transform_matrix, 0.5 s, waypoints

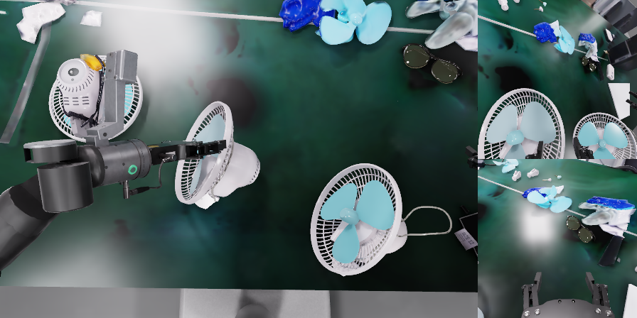R 371 -425 162, 76 30 -57, 38 -93 1, 70. L 358 79 201, 35 -62 -70, -21 -78 59, 49. Camera 147 -4 851, 27 4 -96, 1 -100 -4
right matrix: 0.525 0.376 0.764 0.371 0.225 -0.927 0.301 -0.425 0.821 0.014 -0.571 0.162; gripper: 0.070
left matrix: 0.910 -0.215 0.355 0.358 0.058 -0.781 -0.621 0.079 0.411 0.586 -0.699 0.201; gripper: 0.049

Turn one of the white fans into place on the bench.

left matrix: 0.899 -0.230 0.373 0.359 -0.004 -0.856 -0.517 0.058 0.438 0.463 -0.770 0.189; gripper: 0.048
